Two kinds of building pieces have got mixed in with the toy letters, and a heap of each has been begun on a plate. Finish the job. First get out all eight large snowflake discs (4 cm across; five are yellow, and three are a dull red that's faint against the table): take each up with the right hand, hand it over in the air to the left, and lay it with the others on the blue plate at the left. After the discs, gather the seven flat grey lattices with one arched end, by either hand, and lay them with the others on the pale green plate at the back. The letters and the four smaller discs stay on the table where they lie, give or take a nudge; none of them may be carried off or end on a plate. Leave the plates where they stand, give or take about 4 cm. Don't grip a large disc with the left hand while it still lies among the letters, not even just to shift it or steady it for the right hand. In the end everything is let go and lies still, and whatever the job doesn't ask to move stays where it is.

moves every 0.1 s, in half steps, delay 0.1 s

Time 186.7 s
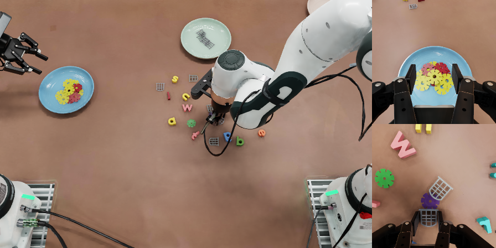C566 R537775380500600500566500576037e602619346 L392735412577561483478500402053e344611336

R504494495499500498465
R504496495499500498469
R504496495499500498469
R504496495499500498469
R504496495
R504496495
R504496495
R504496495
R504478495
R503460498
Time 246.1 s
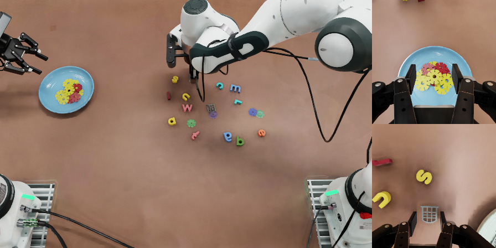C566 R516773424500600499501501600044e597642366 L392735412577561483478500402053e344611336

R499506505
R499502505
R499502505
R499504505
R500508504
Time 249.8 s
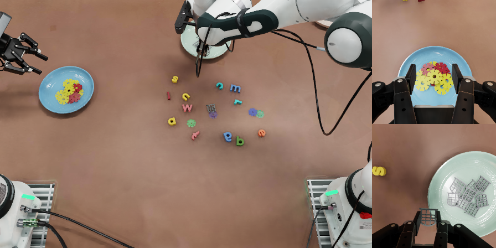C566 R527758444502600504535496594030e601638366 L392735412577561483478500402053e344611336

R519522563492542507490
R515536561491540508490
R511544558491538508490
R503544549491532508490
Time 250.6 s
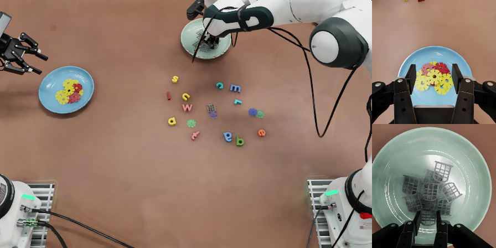C566 R536771460503600503563496577030e600650374 L392735412577561483478500402053e344611336

R480488502492506507490
R482486497494504506490
R483486494494504506490
R483486494494504506514
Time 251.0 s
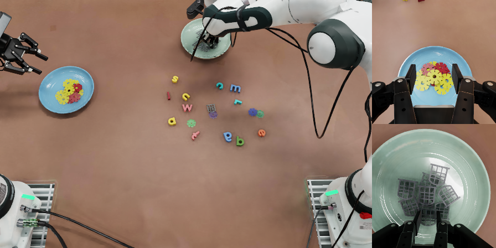C566 R536772461502600503565496576030e600652374 L392735412577561483478500402053e344611336

R483486494493504504514
R485486495493502504514
R489488497495500503508
R493494500
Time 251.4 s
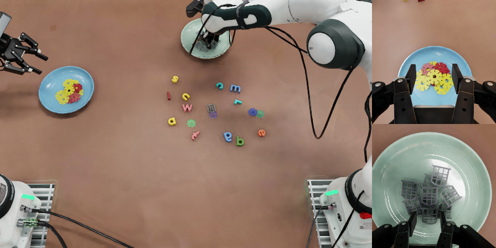C566 R535771461501600501567499574044e600653374 L392735412577561483478500402053e344611336

hold
R502504499
R502504499
hold
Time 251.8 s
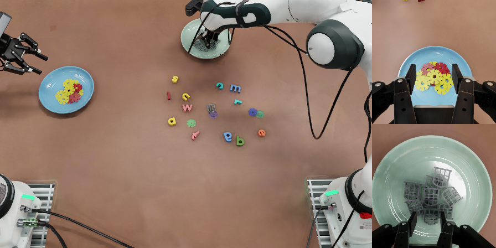C566 R534770461500600500567500574044e600653374 L392735412577561483478500402053e344611336

hold
hold
R501480497
R501464495
R501442474500506500500
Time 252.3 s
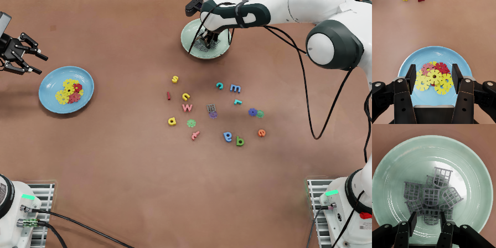C566 R534770461500600500566500575044e600653374 L392735412577561483478500402053e344611336

R503422454500512500500
R506418427499520498500
R511422405500528496500
R516436386500532496500
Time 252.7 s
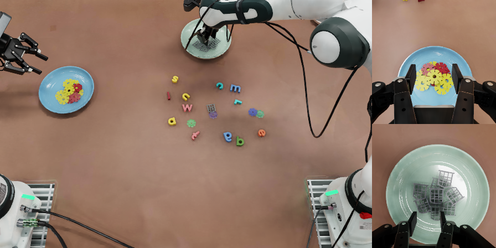C566 R531763458498600500569502572044e600648372 L392735412577561483478500402053e344611336

R518450378500532496500
R517462376502534496500
R520472377502534496500
R519478379503534498500
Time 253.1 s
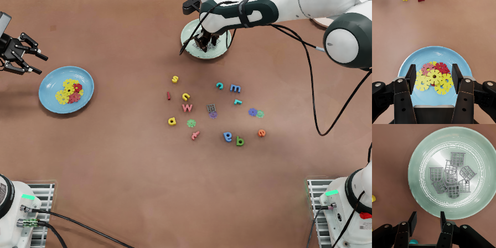C566 R530756444499600498579502562044e601636365 L392735412577561483478500402053e344611336

R520482381503534498500
R521486383506536499500
R522490385506536499500
R522492385506536499500
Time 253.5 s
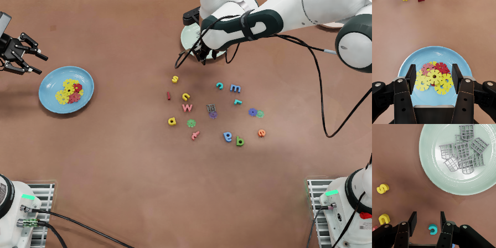C566 R529756429499600498587502549044e602628358 L392735412577561483478500402053e344611336

R523496386504534500500
R523498389504534500500
R525502392506534499500
R526498422506528499500
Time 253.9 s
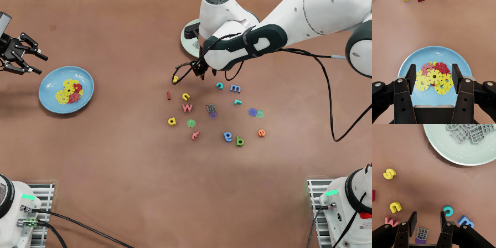C566 R528757413499600497593501536044e602622351 L392735412577561483478500402053e344611336

R524500427506526499500
R523500437506524499500
R523502440504524500500
R521498453505518501500
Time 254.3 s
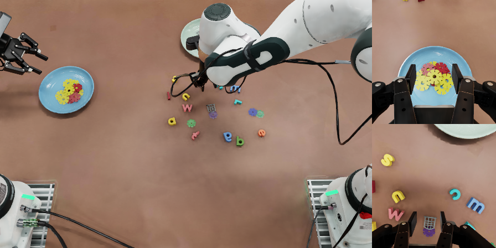C566 R528759403500600498596500527044e601620347 L392735412577561483478500402053e344611336

R521498457505516501500
R523498463505516501500
R522498466507516500500
R521496469507514500500
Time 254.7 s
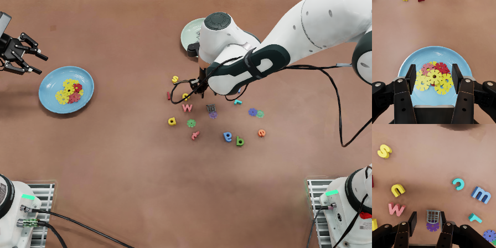C566 R528761398500600497598500522044e601619346 L392735412577561483478500402053e344611336

R519496470507512500500
R520494472504510500500
R521494473504510500500
R520494474505512501500
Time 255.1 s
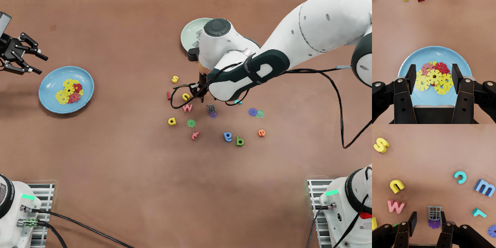C566 R528763395500600497598500518044e600619345 L392735412577561483478500402053e344611336

R520492479505510501500
R519490482507508500500
R520486486507508500500
R520484491507508500500
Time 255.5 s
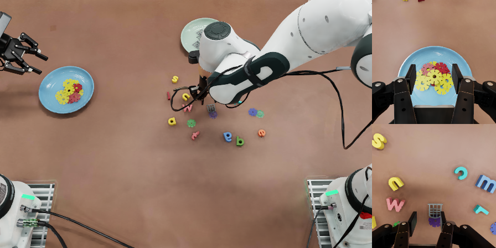C566 R528765393500600497599500517044e600619345 L392735412577561483478500402053e344611336

R520484491505506501500
R521484492505506501500
R522486489504504500500
R519490489
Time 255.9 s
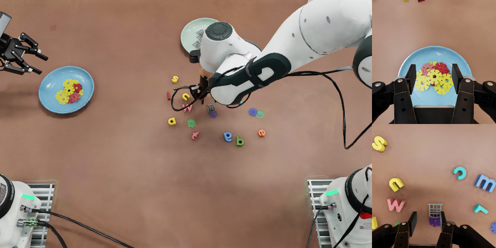C566 R528763393499600499599501515044e600618344 L392735412577561483478500402053e344611336

R513496490
R506502494
R500506500
R498508504
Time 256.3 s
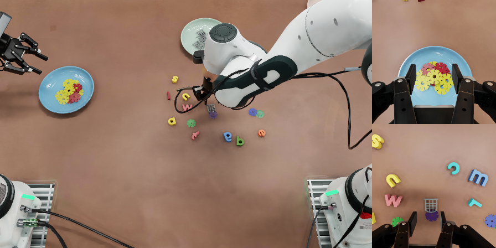C566 R531762391500600500599500514044e602616341 L392735412577561483478500402053e344611336

R497506506
R496506505
R496506505
R496506505
R496506505
R496506505
R496506505
R494506506
R496506505
R496504505
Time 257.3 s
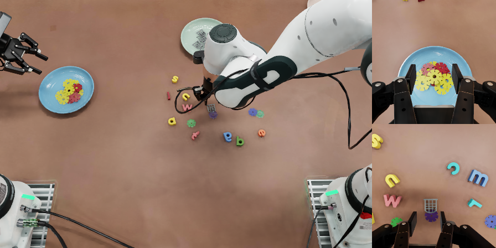C566 R531762392500600500599500514044e602616341 L392735412577561483478500402053e344611336

hold
hold
hold
R502496499
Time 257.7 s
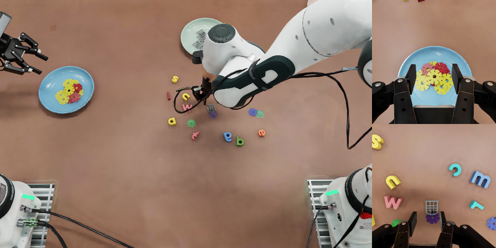C566 R530763392500600500599500514044e601617342 L392735412577561483478500402053e344611336

R503498498
R505516497
R507532496
R509544495
R507540496
R505538497500500500500
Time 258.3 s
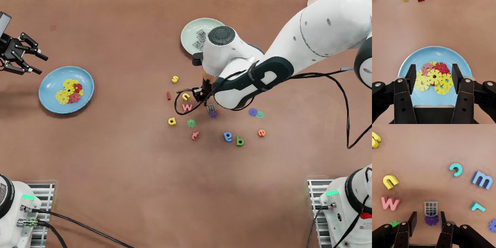C566 R530766392500600500599500515044e600618344 L392735412577561483478500402053e344611336

R503530498
R502524499
R500522500
R497522499
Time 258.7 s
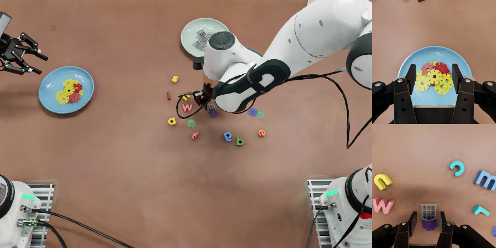C566 R531770392500600499599500515044e599620346 L392735412577561483478500402053e344611336

R497522499
R497516499503500501500
R496512500
R496506500
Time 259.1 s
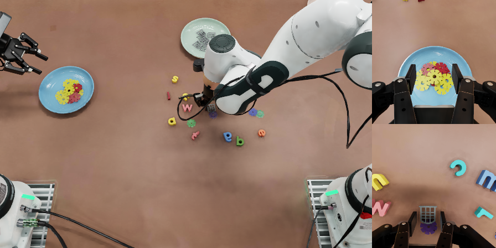C566 R531773392500600499599500516044e598621347 L392735412577561483478500402053e344611336

R496502500
hold
R497504499
R497508499
R499508498
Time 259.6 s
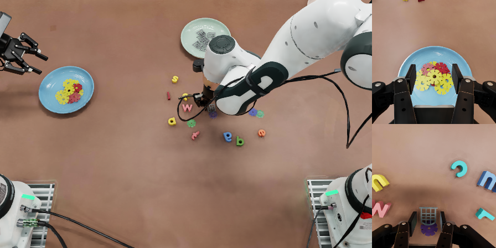C566 R531774392500600500599500516044e597622347 L392735412577561483478500402053e344611336

R499506498
R500504500
hold
hold
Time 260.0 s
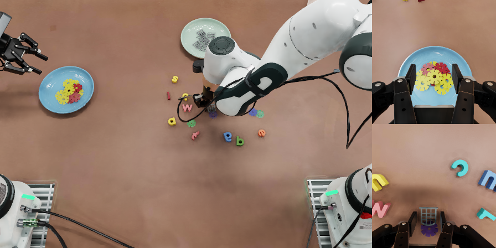C566 R531774392500600500599500516044e597622347 L392735412577561483478500402053e344611336

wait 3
R500502500500500500492
R500500500500500500492
R500500500500500500493
hold
hold
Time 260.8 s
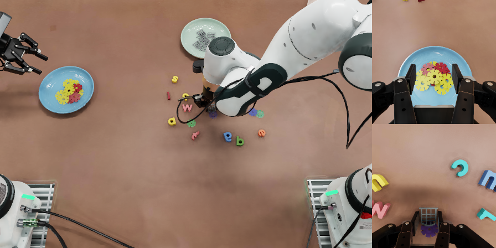C566 R531774392500600500599500516036e597622347 L392735412577561483478500402053e344611336

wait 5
R500500500500500500464
R500500500500500500464
R500500500500500500465
R500500500500500500470
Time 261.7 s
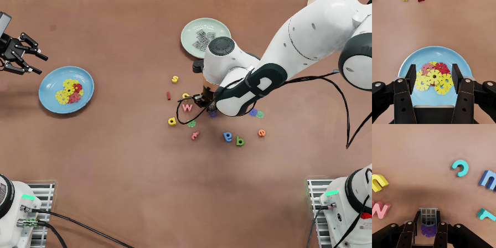C566 R531774392500600501599500516030e597622347 L392735412577561483478500402053e344611336

R500500500500500500470
R500500500500500500470
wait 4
R500482500
R501464502
R499440514
R501418525
R502408543
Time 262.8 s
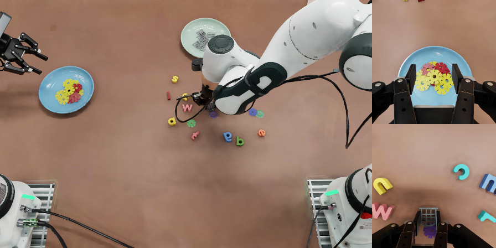C566 R529772394499600502599500516030e597622347 L392735412577561483478500402053e344611336

R503408556498500501490
R503422568
R502440573
R498456575495496503490
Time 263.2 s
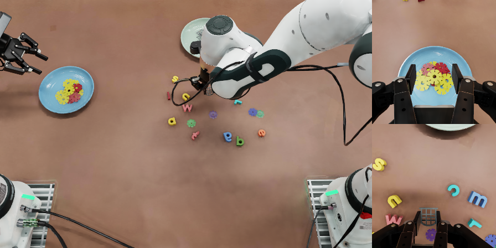C566 R528762403500600504599500514030e600619345 L392735412577561483478500402053e344611336

R492466577495496503490
R486480578493496504490
R483490582493496504490
R481500586493496504490
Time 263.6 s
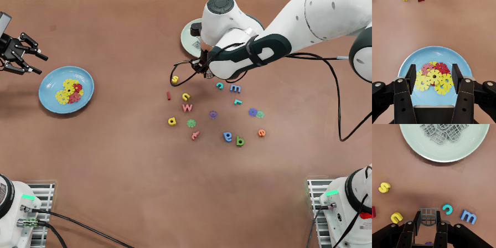C566 R528755417499600507599500514030e601621348 L392735412577561483478500402053e344611336

R480504588493498504490
R479508589493498504490
R478508592493496504490
R478512592494496506490
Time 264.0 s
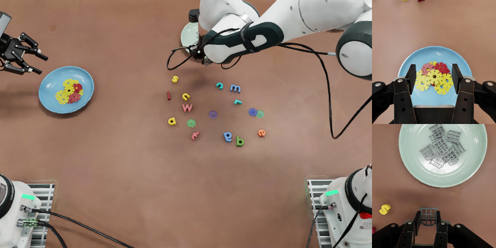C566 R527755430499600508599500514030e600625354 L392735412577561483478500402053e344611336

R478514592494496506490
R477518590494496506490
R477522590494496506490
R476526589494496506490
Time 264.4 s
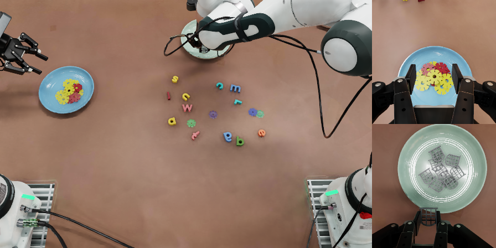C566 R525757446498599510599501514030e597634361 L392735412577561483478500402053e344611336

R477530586494496506490
R480524561492496507490
R480524553492494507490
R481524546491494505490
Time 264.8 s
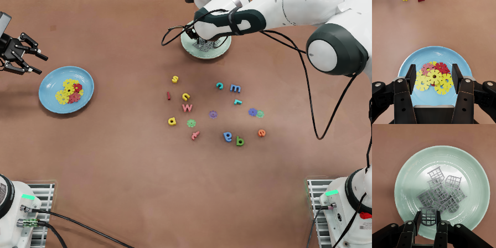C566 R524762458497599512599501514030e595644367 L392735412577561483478500402053e344611336

R481520542491494505490
R483516534492496507490
R484516528492496507490
R486514520492496507490
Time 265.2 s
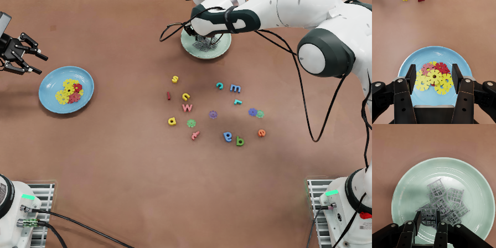C566 R523765464497599512599501514030e594652370 L392735412577561483478500402053e344611336

R489512516491496505490
R489508513491494505490
R490506511492494507490
R489506509492494507490
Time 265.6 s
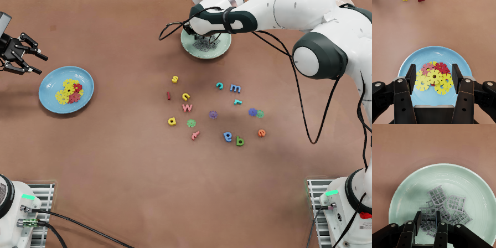C566 R522768468497599512599501514030e593657372 L392735412577561483478500402053e344611336

R491508508492496507490
R491506505491496505490
R492504502491496505490
R493500500491494505490
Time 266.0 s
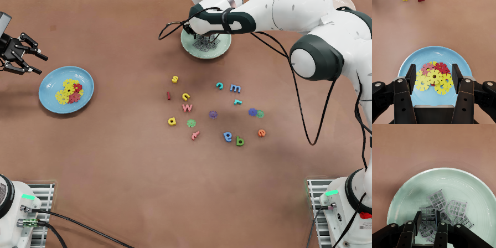C566 R522770470497599512599502514030e592660373 L392735412577561483478500402053e344611336

R492496495491494505490
R494494494491494505490
R493492492491496505490
R493494492491496505490
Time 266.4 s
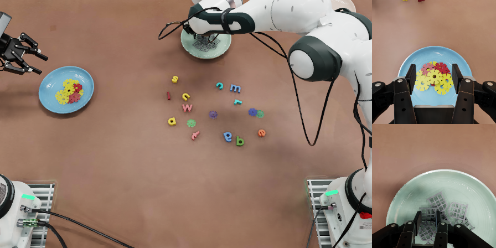C566 R521770470497599513599502514030e592662373 L392735412577561483478500402053e344611336

R494494494492496507490
R496498498496496505490
hold
R498502497
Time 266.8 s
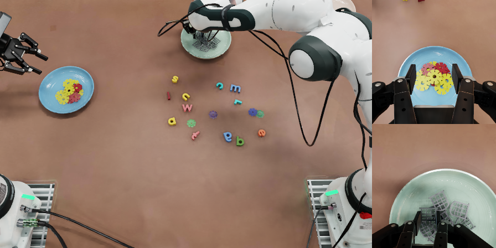C566 R521769470494599509599504516030e592662373 L392735412577561483478500402053e344611336

R497502495
R495500496
R496498498
hold
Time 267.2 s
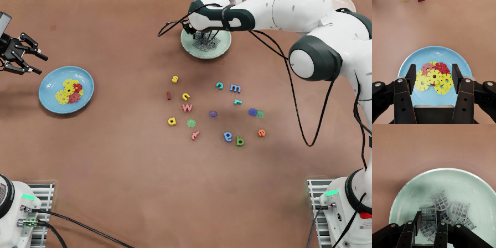C566 R521770469494599509599505516030e592662373 L392735412577561483478500402053e344611336

hold
hold
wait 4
R500500500500500500518
R500500500500500500518
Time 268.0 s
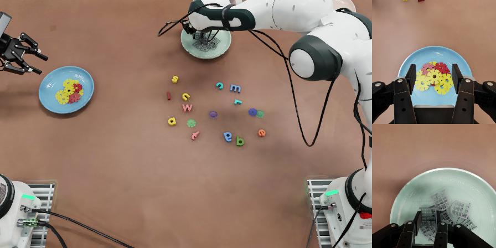C566 R520770469494599509599505516030e593662373 L392735412577561483478500402053e344611336

R500500500500500500518
R500500500500500500512
hold
R501500502
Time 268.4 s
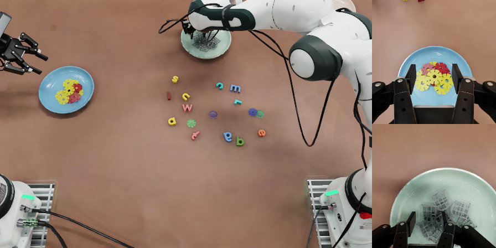C566 R520769469494599509599505516048e593662373 L392735412577561483478500402053e344611336

R501500502
hold
R500500500
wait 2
R502486499
R503472498
R509448495
R517428490
R533412481
